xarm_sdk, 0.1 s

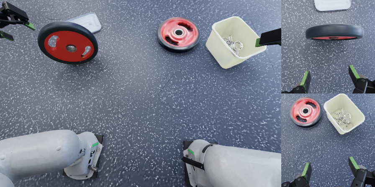R 350 -371 414, 51 -1 -86, -1 -100 1, 87. L 408 470 370, 33 -1 -94, 43 -89 16, 88. Camera 70 -12 717, 33 5 -94, 7 -100 -3
right.set_servo_cartesian([350.4, -370.6, 414.1, 179.5, -30.8, -0.3])
right.set_gripper_position(848)
left.set_servo_cartesian([408.1, 469.6, 369.8, 170.4, -16.6, 28.9])
left.set_gripper_position(850)

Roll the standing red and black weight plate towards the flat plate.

left.set_servo_cartesian([420.2, 489.4, 366.5, 168.5, -12.9, 36.5])
